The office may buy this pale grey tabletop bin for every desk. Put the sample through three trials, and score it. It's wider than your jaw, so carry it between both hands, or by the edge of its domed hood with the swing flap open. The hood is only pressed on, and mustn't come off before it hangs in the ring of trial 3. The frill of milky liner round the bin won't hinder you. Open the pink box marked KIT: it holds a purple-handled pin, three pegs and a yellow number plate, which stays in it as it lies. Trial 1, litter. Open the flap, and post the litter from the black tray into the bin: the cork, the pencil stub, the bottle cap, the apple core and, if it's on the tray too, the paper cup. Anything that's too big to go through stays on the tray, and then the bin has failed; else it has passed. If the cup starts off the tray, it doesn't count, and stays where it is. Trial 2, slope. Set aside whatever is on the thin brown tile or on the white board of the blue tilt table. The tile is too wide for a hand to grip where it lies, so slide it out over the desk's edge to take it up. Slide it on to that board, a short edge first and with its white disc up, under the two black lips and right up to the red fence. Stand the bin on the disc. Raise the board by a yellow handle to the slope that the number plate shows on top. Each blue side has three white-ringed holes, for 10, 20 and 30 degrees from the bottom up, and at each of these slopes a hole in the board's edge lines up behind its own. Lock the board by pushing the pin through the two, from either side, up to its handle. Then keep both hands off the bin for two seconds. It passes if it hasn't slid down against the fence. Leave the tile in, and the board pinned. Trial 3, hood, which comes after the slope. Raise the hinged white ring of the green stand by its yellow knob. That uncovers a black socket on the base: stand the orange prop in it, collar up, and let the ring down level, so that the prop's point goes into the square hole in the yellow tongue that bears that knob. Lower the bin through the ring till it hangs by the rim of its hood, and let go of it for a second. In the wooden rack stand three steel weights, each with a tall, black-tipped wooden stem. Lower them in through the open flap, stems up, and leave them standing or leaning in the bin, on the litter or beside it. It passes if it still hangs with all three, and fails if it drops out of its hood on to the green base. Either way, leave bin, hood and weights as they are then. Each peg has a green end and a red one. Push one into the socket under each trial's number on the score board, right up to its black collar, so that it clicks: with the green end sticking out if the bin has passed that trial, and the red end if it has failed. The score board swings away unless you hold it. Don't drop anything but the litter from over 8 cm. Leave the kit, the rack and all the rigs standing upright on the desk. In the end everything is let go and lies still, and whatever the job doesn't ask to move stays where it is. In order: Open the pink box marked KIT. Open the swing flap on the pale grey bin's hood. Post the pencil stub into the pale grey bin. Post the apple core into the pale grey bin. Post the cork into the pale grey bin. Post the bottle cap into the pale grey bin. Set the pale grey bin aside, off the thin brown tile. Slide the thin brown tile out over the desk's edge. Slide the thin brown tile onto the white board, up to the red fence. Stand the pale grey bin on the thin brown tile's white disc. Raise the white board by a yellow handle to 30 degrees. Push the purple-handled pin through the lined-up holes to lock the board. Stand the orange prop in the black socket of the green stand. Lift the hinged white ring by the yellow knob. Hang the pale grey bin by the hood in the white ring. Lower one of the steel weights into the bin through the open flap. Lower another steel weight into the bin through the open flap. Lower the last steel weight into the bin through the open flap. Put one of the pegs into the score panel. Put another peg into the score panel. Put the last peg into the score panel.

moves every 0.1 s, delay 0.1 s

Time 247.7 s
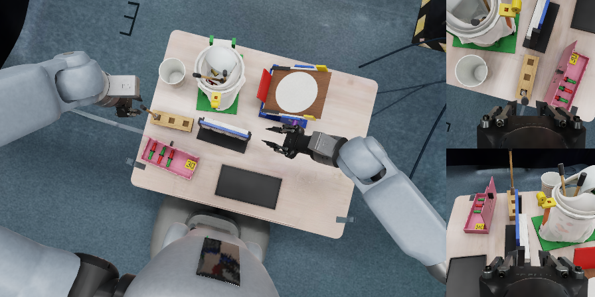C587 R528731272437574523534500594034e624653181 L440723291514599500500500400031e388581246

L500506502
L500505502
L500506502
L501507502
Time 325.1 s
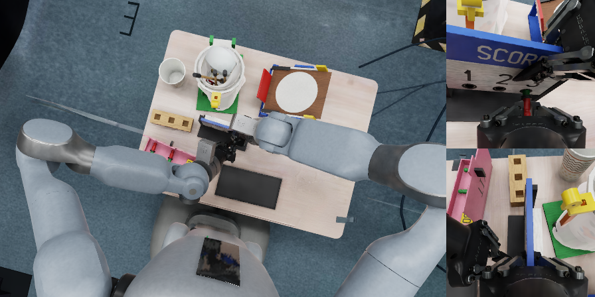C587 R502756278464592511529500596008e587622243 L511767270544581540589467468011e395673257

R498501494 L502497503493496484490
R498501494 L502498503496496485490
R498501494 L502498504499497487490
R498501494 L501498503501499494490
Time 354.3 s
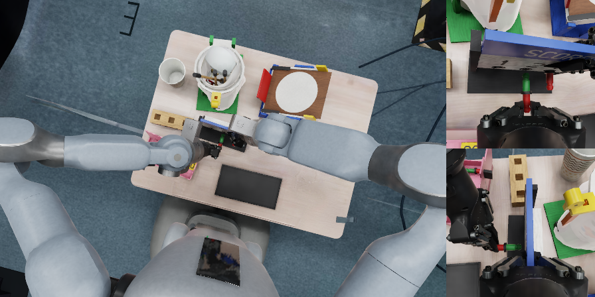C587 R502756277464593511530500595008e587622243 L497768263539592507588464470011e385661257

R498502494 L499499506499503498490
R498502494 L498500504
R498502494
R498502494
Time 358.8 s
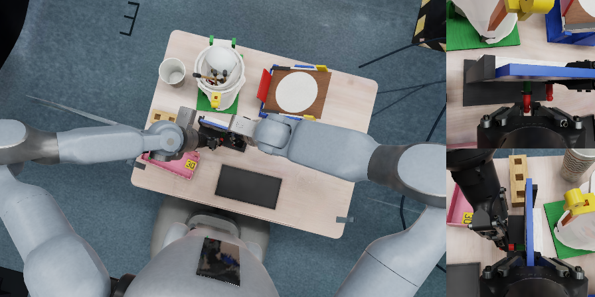C587 R502756277464593512530500595008e587622243 L498768268548588503584455470011e382659255

R498503491498498500493 L501498504500502493490
R497503490497498500493 L501498505497502489490
R497503490497498500493 L501497506495502487490
R497503490 L502497507494500489490
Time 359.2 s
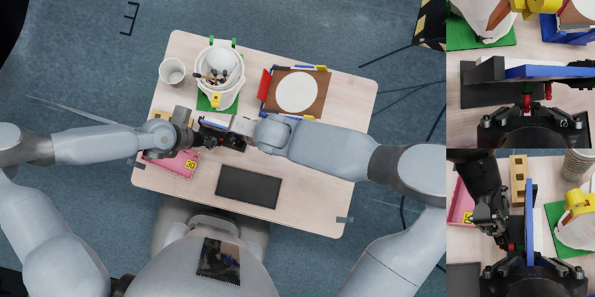C587 R502756277464593511530500596008e587622243 L498768268557582498578445469011e380658253

R497503489 L502497508494498492490
R497503489 L503497507497496497490
R497503488 L503498505500495501490
R497503488 L502499504505496506490
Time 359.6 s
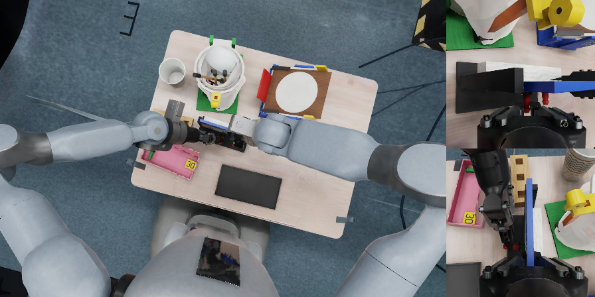C587 R502756276464593511529500596008e587622244 L499768271563577496574438476011e379658252

R497503488497499500493 L502500502508497509490
R498503489497499500493 L501500500508500511490
R498503489497499500493 L500501500508503511490
R497503489497499500493 L500500500504505508490
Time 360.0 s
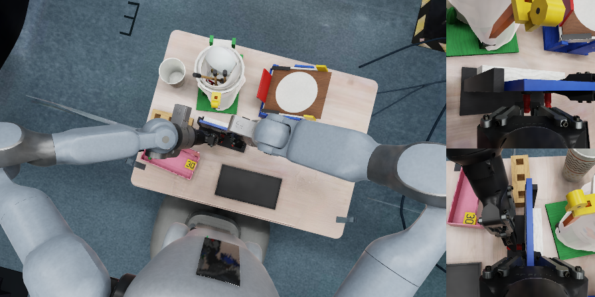C587 R502756276464593511529500596008e587622244 L499768271553585504582450472011e381659254

R497503488497499500493 L499500499500505505490
R497503489 L499499499496503500490
R497503489 L500499500494501495490
R498503489 L501499500494498490490
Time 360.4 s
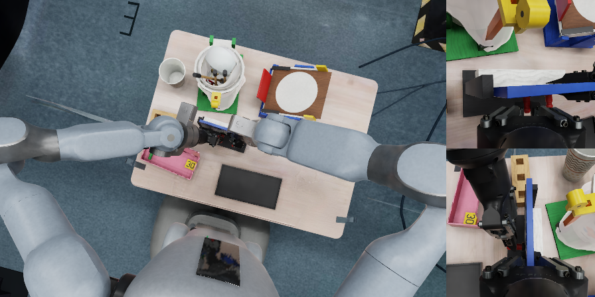C587 R501756276464593510530501595008e587622244 L499768271551586499581451468011e382658255

R498503490 L501499500494496488490
R498503490 L501499500496497489490
R498503490 L501500501499498490490
R498503490 L501500501501499495490
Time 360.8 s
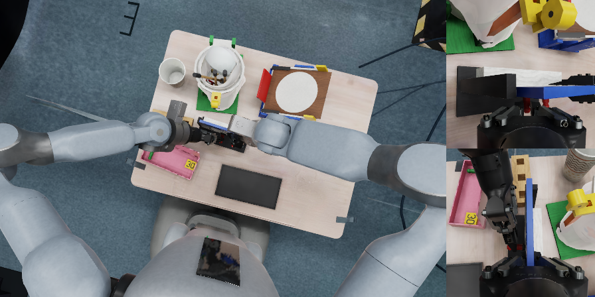C587 R501756276464593510530501596008e587622244 L499767271564576497573437474011e379658252

R498503490 L500501501502500501490
R498503490 L500500501503500507490
R498503490 L500500501503501511490
R498503490 L500499500502501507490
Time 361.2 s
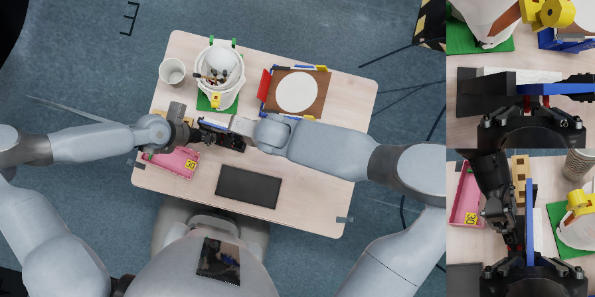C587 R501756276464593510530501596008e587622244 L499768271558581499578444472011e379658252

R498503490
R498503492 L500500498
R499503494499499500493 L500501497
R500502496 L500501495
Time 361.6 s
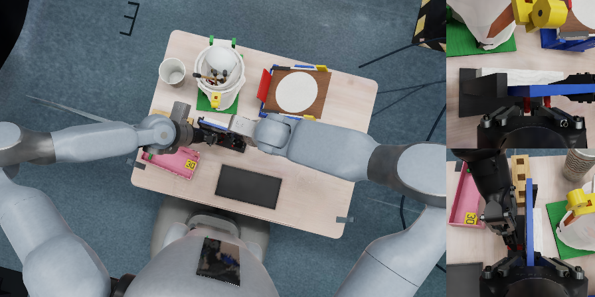C587 R502756276464593510530501596008e587622244 L499768271557582500579445471011e380658254

R500502498500499499493 L499501494499501501490
R500502497 L499501494
R500502497 L500501495
R501502497 L500501495
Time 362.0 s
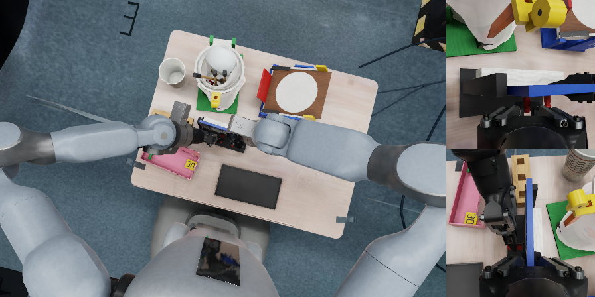C587 R501756276464593510529501596008e587622244 L499768271557582500579446471011e380658254

R501502497 L500501495
R501502497 L500501495
R501502497 L500501495
R501502497 L500501495
R501502497 L500501496
R501502497 L500501496
R501502497 L500501496
R501502497 L500501496
R501502497 L500501496
R501502497 L500500497
R501502497 L500500497
R501502497 L500500497
R501502497 L500500497
R501502497 L500500498
R501502497
R501502497
R501502497
R501502497
R501502497
R501502497
R501502497 L501501501
R501502497 L502501504
R500502496 L503500507
R500502495 L503500510
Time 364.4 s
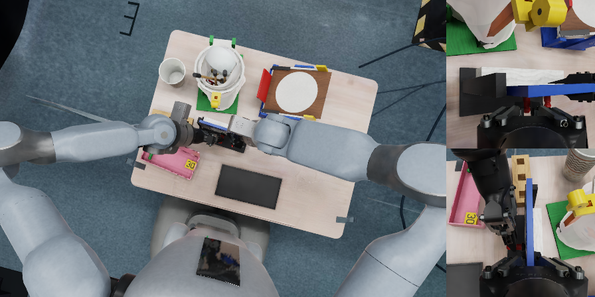C587 R501756276464593511529501596008e587622244 L499768271556583498579446471011e381658254

R500502495 L503500509
R499502493498499500493 L503499510502498499490
R498503490 L503498512502498499490
R498503490 L503499511502498499490
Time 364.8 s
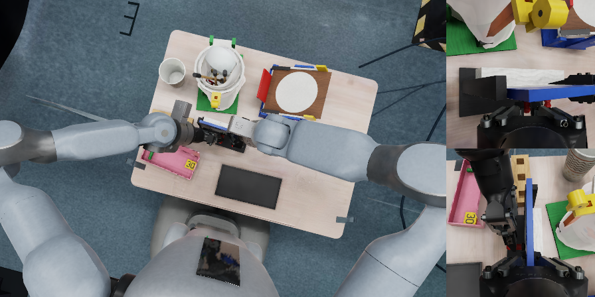C587 R501756276464593511529500596008e587622244 L499768271556583498579446471011e381658254

R498503491 L503499511
R498503491 L503499511
R499502493 L503499509
R499502495 L502499507
R500502496499499500493 L502500506502499500490
R500502498 L502500506
R500502497 L502500506
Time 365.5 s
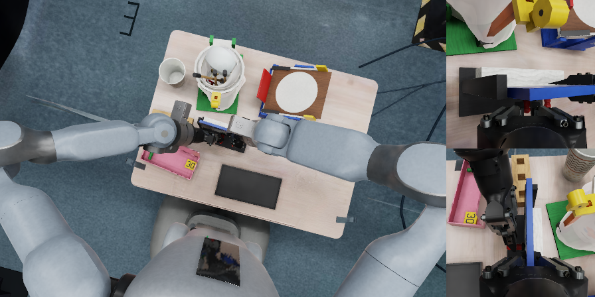C587 R502756276464593511529500596008e587622244 L499768271556583498579446472011e381658254

R500502497 L502500506
R500502497 L502500507
R500502497 L502500507
R500502497 L502500506
R500502497 L502500506
R500502497 L502500507
R500502497 L502500507
R500502497 L502500506
R500502497 L502500506
R500502497 L502500506
R500502497 L502500507
R500502497 L502500507
R500502497 L502500507502500505490
R500502497 L501500506503500511490
R500502497 L503499506503499505490
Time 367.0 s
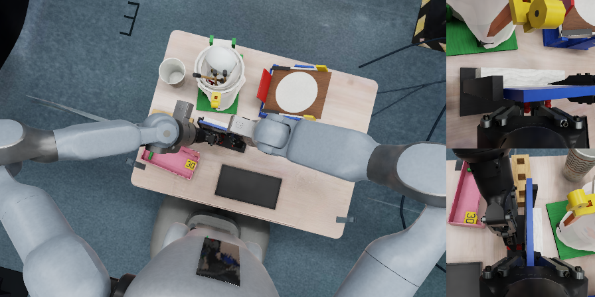C587 R502756276464593511529500596008e587622244 L499768271549587499583452471011e382658255

R500502497 L504499506502498496490
R500502497 L503500506500499489490
R500502497 L503500506499500486490
R500502497 L501500506500500495490
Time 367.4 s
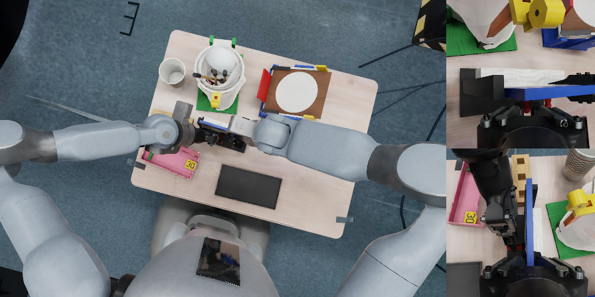C587 R502756276464593511529500596008e587622244 L499768271557582499579445471011e381659255

R500502497 L500500506501500504490
R500502497 L501500505502500504490
R500502497 L502500504
R500502497 L501500503
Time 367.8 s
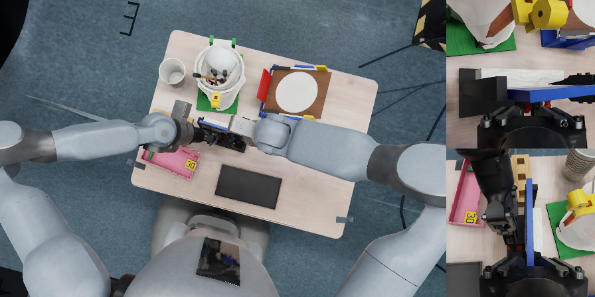C587 R502756276464593511529500596008e587622244 L499768271556582498579445471011e381658254

R500502497 L500500503
R500502497 L500500503
R500502497 L501500503
R500502497 L501500503
R500502497 L500500503
R500502497 L500500503
R500502497 L501500503
R500502497 L501500503
R500502497 L500500503
R500502497 L500500503
R500502497 L501500503
R500502497 L501500503
R500502497 L501500503
R500502497 L500500503
R500502497 L500500503501499500514
R500502497 L501500503501499500508
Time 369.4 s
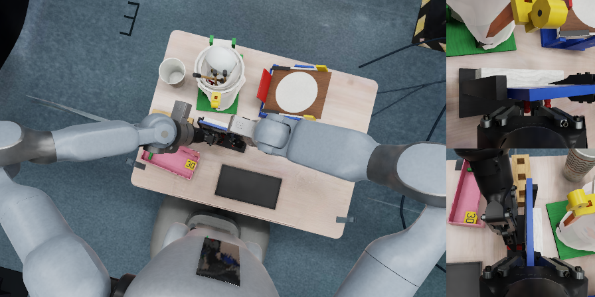C587 R502756276464593510529500596008e587622244 L499768271557582499579446471012e381659254

R500502497 L500500503500499500506
R500502497 L500500506
R500502497 L499500508
R500502497 L499500508
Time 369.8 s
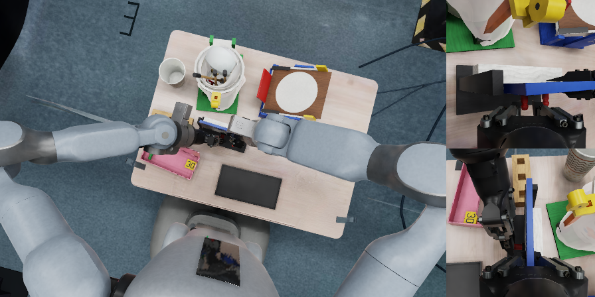C587 R502756276464593510529500596008e587622244 L500768269557582498578445472019e381658254

R500502497 L493494505
R500502497 L488487502
R500502497 L482479499502499502500
R500502497 L479473497502500503500
R500502497 L470467496501500506507
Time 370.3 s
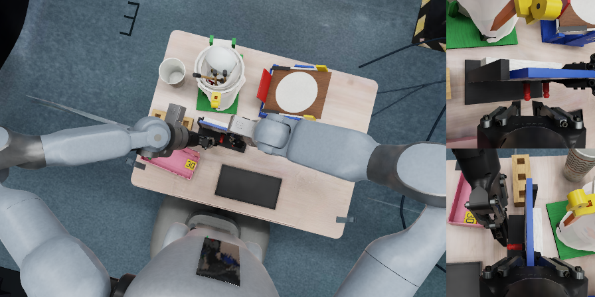C587 R502756276464593510529500596008e587622244 L494763267555583498580447472019e376654250

R500502497 L463464497502500509507
R500502497 L466470497503500508506
R500502497 L471479494503500506500
R500502497 L470484493502500507500
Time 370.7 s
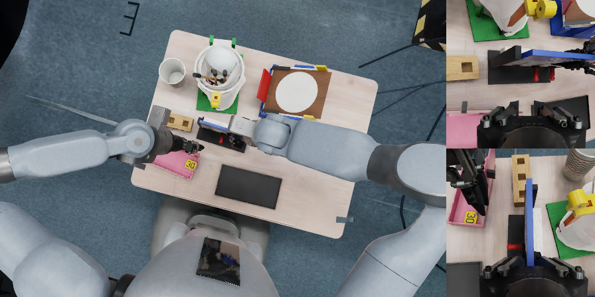C587 R502756276464593510529500596008e587622244 L480751263545589498585456471025e367645243

R500502497 L481490498502500505500
R500502497 L480497499503500504500
R500502497 L470503497504499506500
R500502497 L463505495504499508500
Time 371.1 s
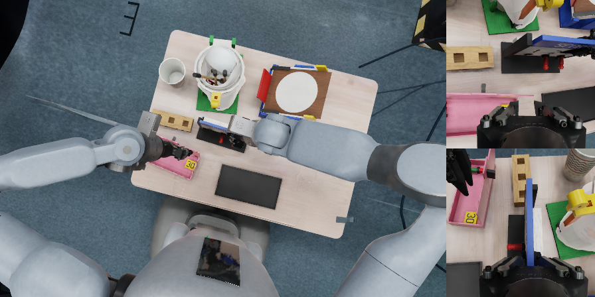C587 R502756276464593510529500596008e587622244 L468749259537593500588465469025e363640236

R500502497 L478502497502500505500
R500502497 L478507501503500505500
R500502497 L471514502505500506500
R500502497 L465518499505499508500
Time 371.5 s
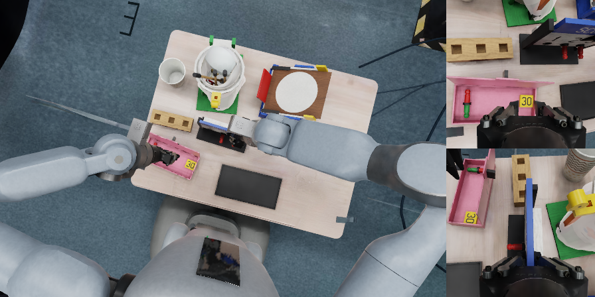C587 R502756276464593510529500596008e587622244 L457753256529596503591473467025e360637231

R500502497 L478510501504499505500
R500502497 L479512502505500505500
R500502497 L473518504506500507500
R500502497 L469521500506499508500
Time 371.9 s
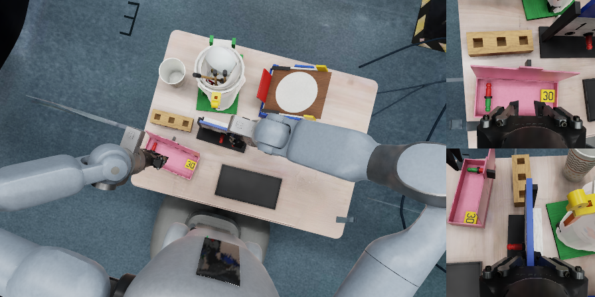C587 R502756276464593510529500596008e587622244 L448758254521597508592482465025e359636228

R500502497 L478514505505499505500
R500502497 L481513504504499505500
R500502497 L481513507505499505500
R500502497 L482514504504500505500
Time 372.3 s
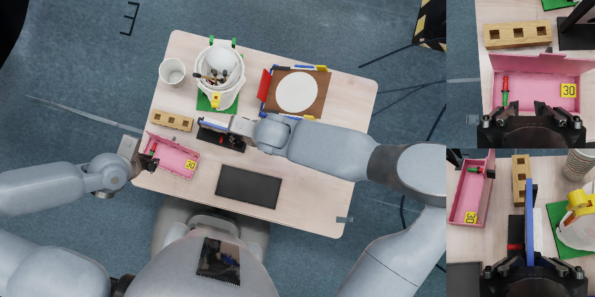C587 R502756276464593510529500596008e587622244 L441764253515598513593491464025e358637227

R500502497 L484511506504500504500
R500502497 L487509507504499503500
R500502497 L489507507503499503500
R500502497 L491506507503499503500
